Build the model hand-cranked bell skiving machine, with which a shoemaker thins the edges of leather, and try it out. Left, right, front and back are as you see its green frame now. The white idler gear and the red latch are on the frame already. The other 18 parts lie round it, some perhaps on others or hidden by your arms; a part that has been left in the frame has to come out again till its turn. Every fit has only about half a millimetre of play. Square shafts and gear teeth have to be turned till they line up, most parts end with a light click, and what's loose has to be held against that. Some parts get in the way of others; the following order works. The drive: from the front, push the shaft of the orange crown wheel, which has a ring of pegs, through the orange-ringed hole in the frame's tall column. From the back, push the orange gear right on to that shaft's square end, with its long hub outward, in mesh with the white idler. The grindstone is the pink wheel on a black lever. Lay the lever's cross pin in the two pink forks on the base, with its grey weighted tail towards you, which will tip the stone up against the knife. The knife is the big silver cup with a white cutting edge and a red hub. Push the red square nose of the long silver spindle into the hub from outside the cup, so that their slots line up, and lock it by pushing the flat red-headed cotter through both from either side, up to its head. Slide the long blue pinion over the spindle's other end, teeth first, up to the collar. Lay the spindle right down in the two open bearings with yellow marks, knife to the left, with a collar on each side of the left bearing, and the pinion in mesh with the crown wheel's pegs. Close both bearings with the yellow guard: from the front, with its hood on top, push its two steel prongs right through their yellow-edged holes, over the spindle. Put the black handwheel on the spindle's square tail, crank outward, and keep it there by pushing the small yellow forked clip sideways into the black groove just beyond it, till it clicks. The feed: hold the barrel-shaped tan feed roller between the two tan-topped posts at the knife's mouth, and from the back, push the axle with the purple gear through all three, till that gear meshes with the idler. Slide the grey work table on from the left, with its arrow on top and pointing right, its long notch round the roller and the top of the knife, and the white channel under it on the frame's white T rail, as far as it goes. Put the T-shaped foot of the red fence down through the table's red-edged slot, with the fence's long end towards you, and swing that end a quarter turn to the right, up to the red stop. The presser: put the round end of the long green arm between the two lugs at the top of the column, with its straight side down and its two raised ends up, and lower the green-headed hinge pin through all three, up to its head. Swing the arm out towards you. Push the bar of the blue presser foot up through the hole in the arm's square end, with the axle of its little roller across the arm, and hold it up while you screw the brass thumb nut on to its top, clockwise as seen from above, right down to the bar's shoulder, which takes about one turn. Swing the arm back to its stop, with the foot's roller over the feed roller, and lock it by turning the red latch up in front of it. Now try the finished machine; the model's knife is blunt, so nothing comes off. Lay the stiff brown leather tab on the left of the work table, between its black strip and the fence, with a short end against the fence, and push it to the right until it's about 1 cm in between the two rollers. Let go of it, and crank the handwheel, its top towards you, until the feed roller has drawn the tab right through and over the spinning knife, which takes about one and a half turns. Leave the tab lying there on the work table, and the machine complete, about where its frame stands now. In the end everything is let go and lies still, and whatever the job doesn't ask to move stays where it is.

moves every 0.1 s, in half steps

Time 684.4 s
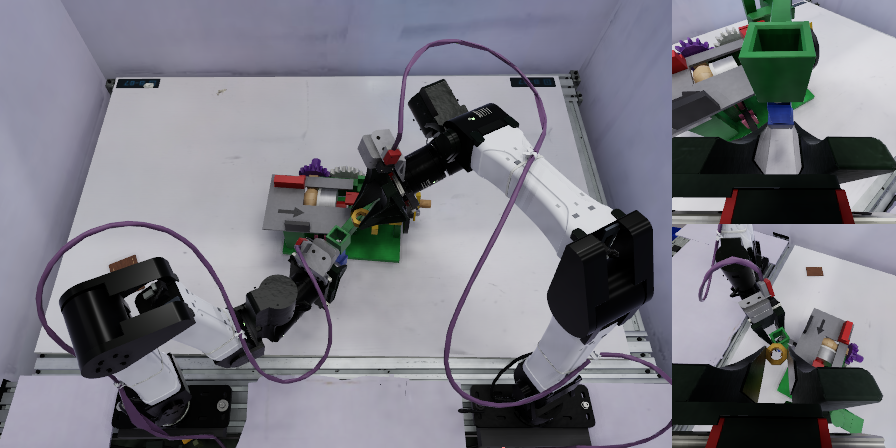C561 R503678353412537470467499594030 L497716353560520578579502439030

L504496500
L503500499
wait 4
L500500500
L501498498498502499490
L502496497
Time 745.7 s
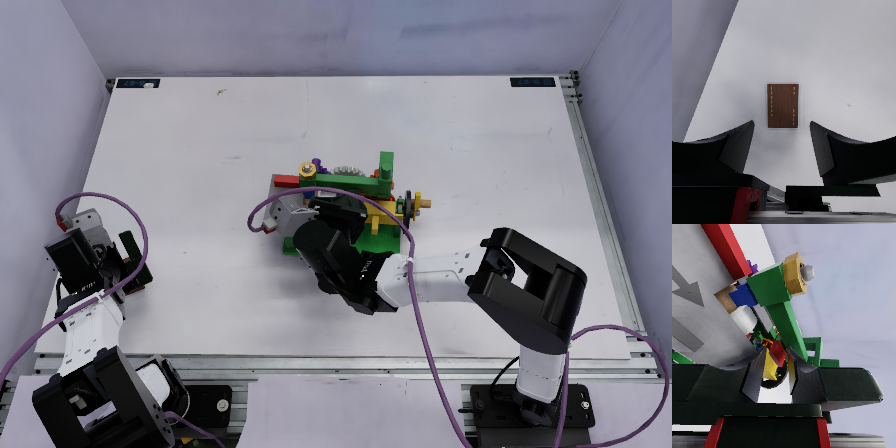C561 R501698376495524597542412523031 L390726351471571564591499541081

R522468501497524558500
R525468500499526559500
R525468500499526559500
R526470499500526557500
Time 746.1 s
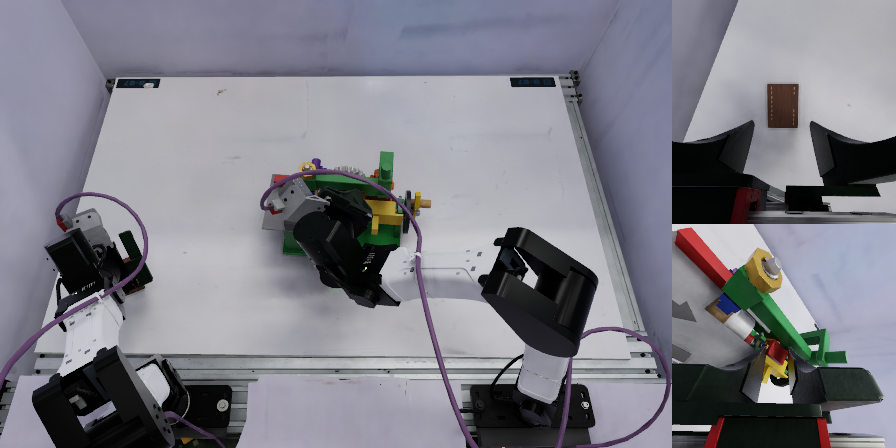C561 R502697376497526597564426522031 L390726351471571564591499541081

R529470498500526557500
R531468499501528556500
R532468500501528556500
R533468498502530554500
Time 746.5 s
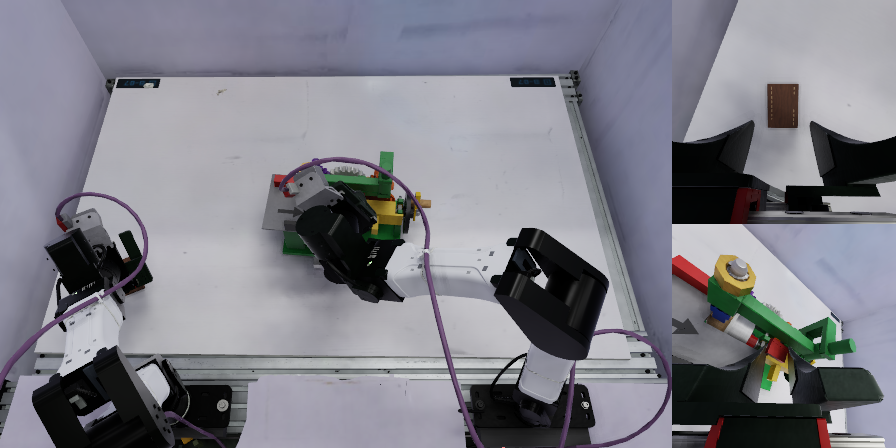C561 R502697375499528596582445517031 L390726351471571564591499541081

R535470499502530554500
R538472498503530552500
R540474497503530552500
R545476498504532550500
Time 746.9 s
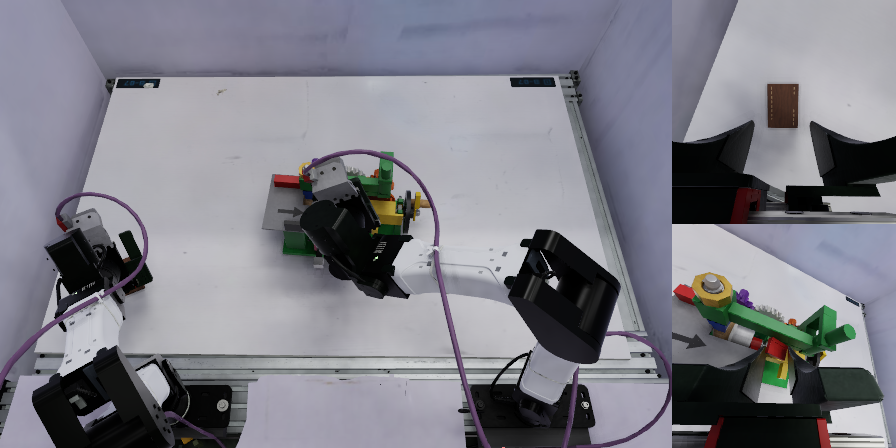C561 R503696375501529596594467509031 L390726351471571564591499541081

R548480497504532550500
R550484496504532550500
R553490495503532548500
R550496493504528539500
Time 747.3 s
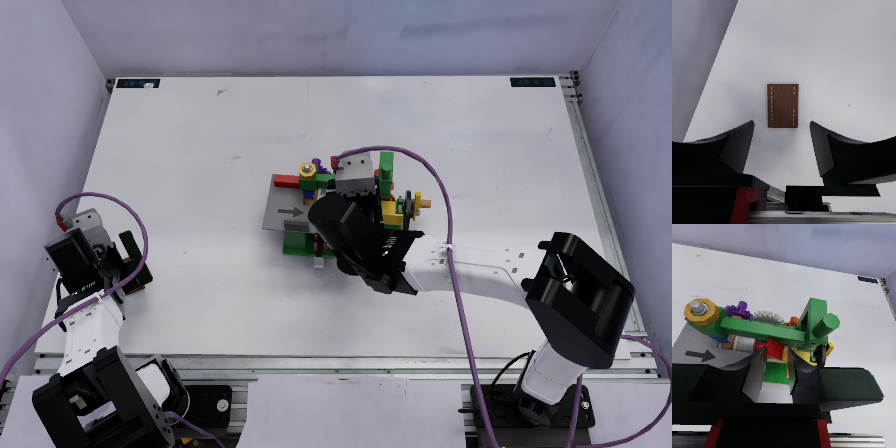C561 R505694375504530595600491499031 L390726351471571564591499541081

R545500493503524527500
R541502493501520514500
R540502495502516505500
R538502494502512501500
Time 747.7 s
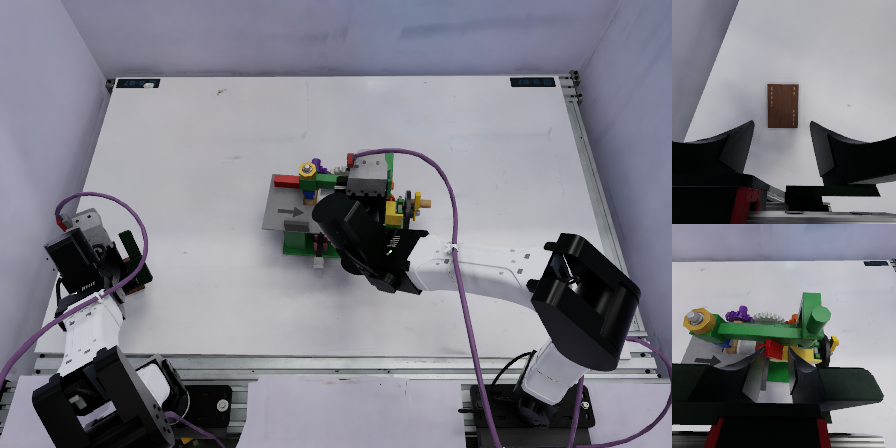C561 R506694375505531595600502494031 L390725352471571564591499541081

R538500494502512497500
R531500490501510494500
R522500489501508494500
R506502490499506493500
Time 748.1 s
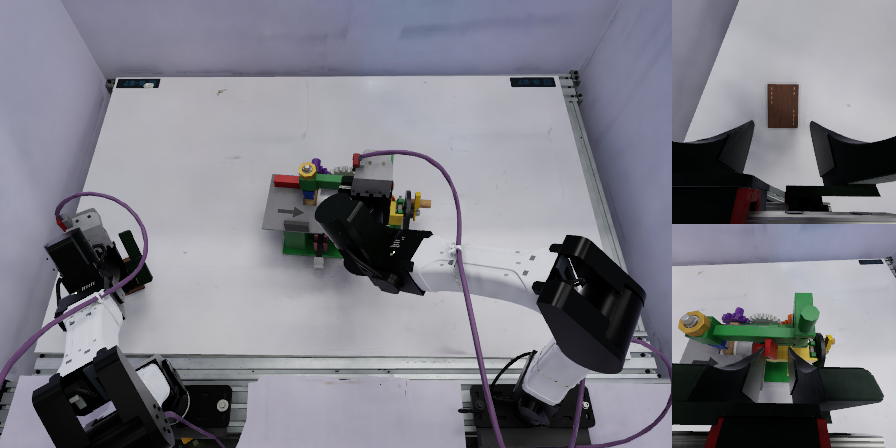C561 R508694375508530595600503491031 L390725352471571564591499541081

R492504489501504494500
R488498477
R485492469
R482490462
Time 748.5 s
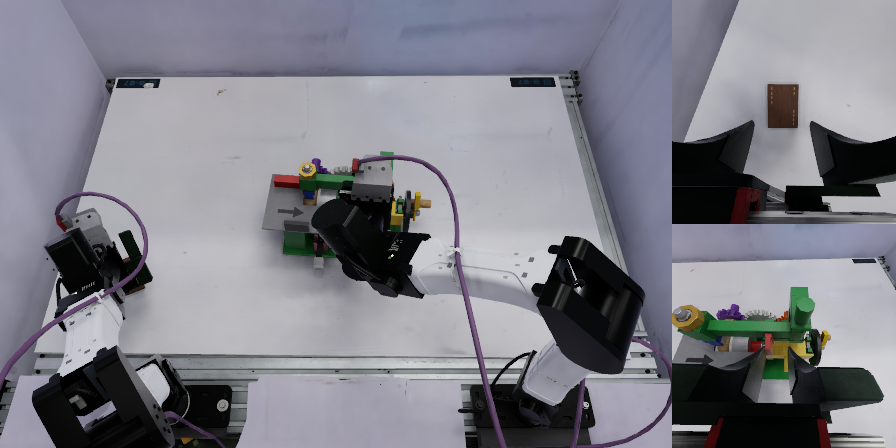C561 R509695372510530595599500489031 L390725352471571564591499541081

R483486472
R487480479
R486476483
R486472481
